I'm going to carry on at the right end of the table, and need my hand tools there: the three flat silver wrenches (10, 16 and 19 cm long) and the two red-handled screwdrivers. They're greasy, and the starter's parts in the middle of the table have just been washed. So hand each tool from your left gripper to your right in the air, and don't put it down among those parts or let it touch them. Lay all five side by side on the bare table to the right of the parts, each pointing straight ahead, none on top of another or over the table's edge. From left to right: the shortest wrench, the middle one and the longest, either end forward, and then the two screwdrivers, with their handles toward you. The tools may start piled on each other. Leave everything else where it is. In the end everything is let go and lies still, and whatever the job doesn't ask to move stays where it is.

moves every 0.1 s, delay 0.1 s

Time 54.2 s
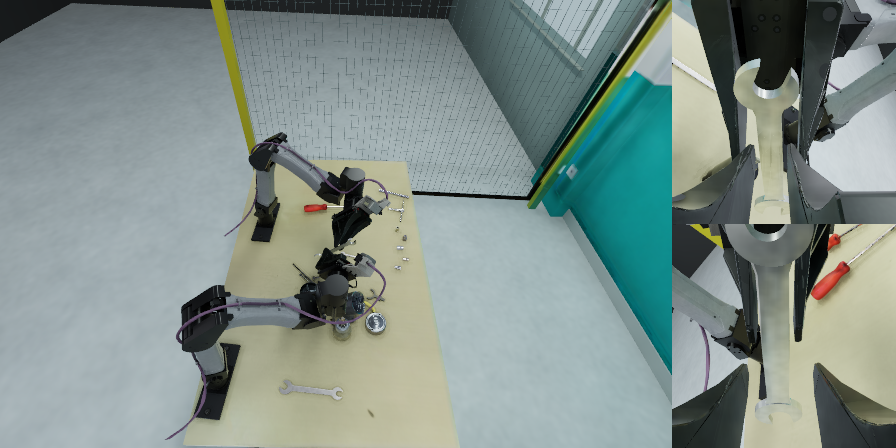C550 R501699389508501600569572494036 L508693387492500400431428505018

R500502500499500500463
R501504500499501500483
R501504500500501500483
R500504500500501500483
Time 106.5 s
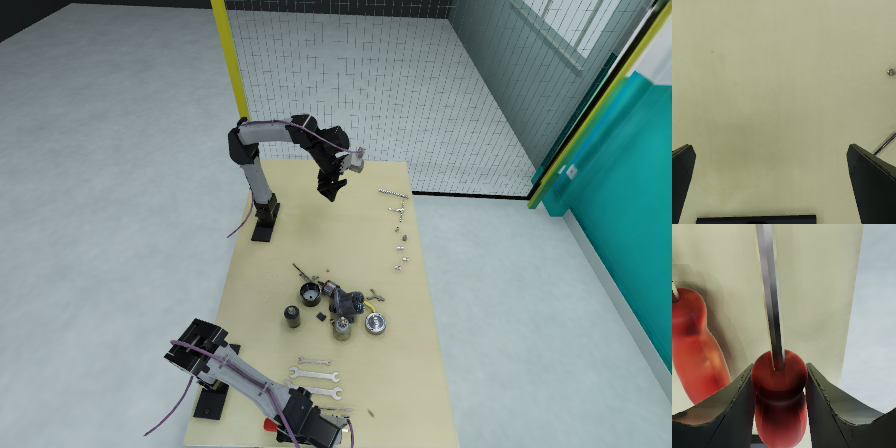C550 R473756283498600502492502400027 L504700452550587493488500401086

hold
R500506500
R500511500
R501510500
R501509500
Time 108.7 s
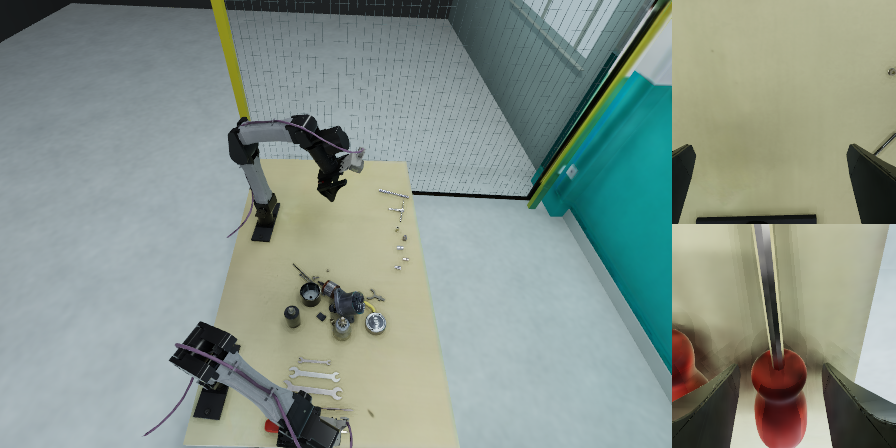C550 R473764283497600502491502400046 L504700452550587493488500401086

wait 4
R501492500
R501485500
R501464501499500497500
R503445503497500494500
R512430509493500483500
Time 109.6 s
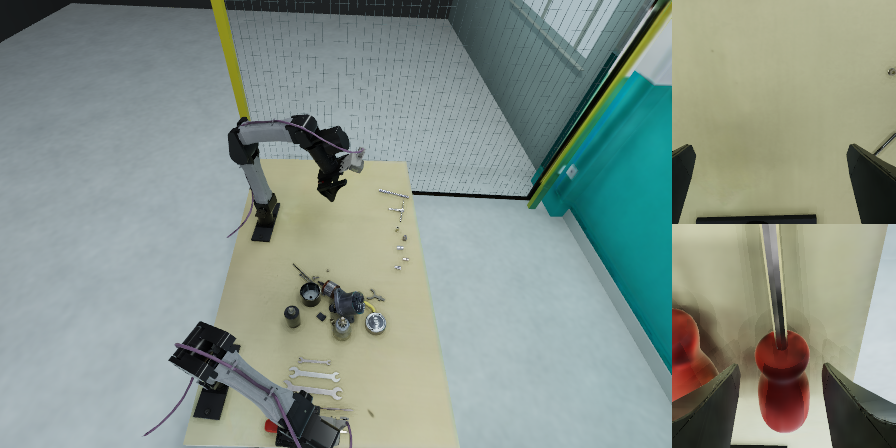C550 R471759284494600504490503401046 L504700452550587493488500401086

R522422515491500473500
R526429525492500467540
R529438532494499464540
R530447536498499463522
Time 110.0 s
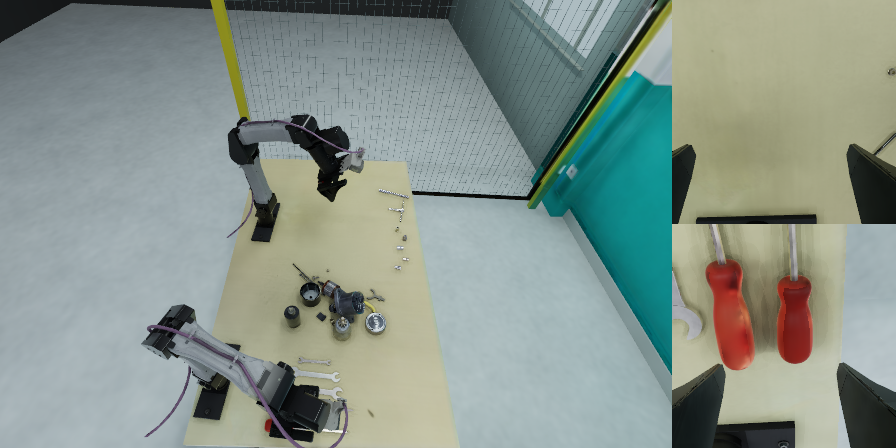C550 R479735288527596492490494401086 L504700452550587493488500401086

R526454539501499465500
R517463537504498473500
R511467534505498478500
R505475524505498486500
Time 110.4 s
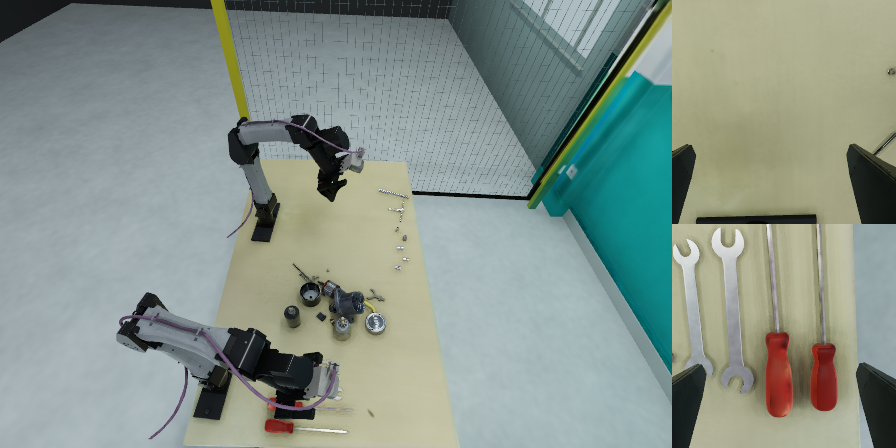C550 R488719298560580491490496401086 L504700452550587493488500401086

R500481517504499493500
R498489511503499497500
R499490509502498497500
R499490507501498497500
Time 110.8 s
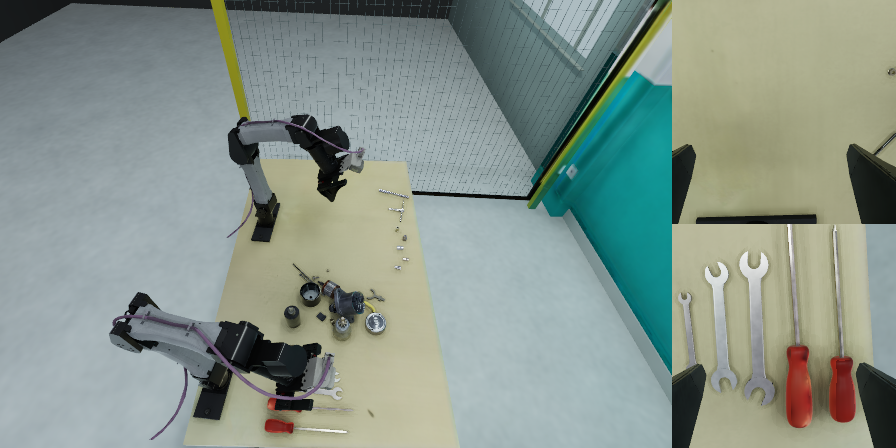C550 R489717300563577492489499401086 L504700452550587493488500401086

R499490507501497497500
R499490507501497497500
R499489507501498497500
R499490506500498497500
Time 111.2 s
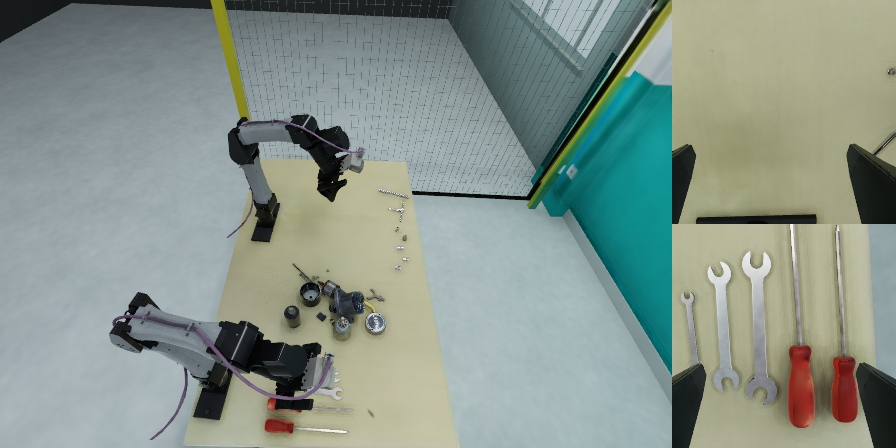C550 R489717300563577493489500401086 L504700452550587493488500401086

R500491504500499497500
R500495502
hold
hold
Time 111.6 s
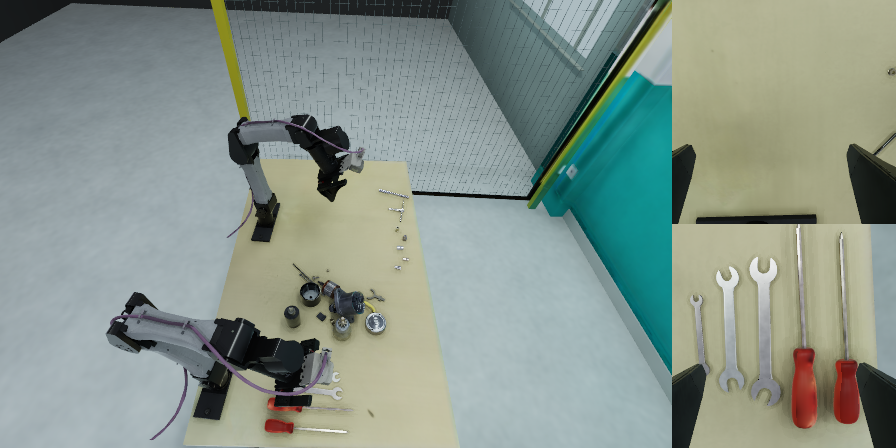C550 R489714302565576494491500400086 L504700452550587493488500401086

hold
hold
hold
hold
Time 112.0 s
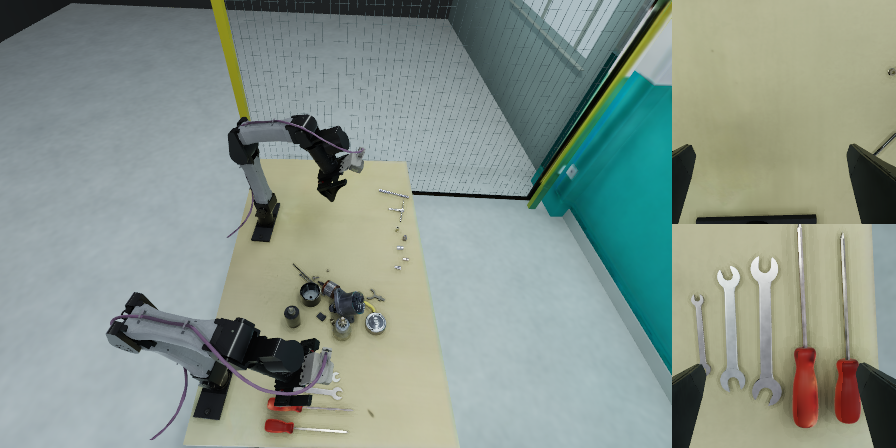C550 R489715302565576494491500400086 L504700452550587493488500401086

hold
hold
hold
hold
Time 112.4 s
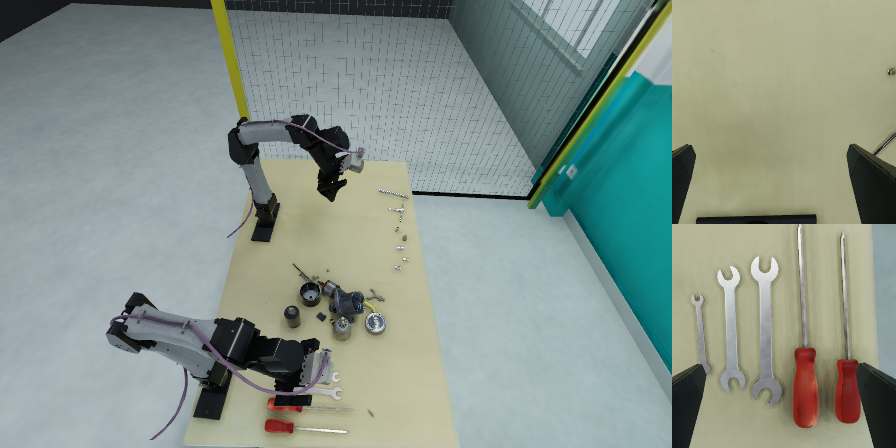C550 R489715302565576494491500400086 L504700452550587493488500401086

hold
hold
hold
hold
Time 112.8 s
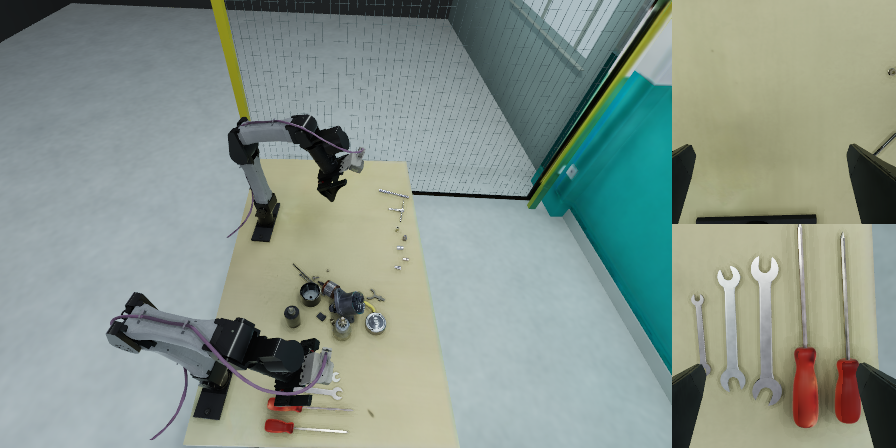C550 R489715302565576494491500400086 L504700452550587493488500401086

done
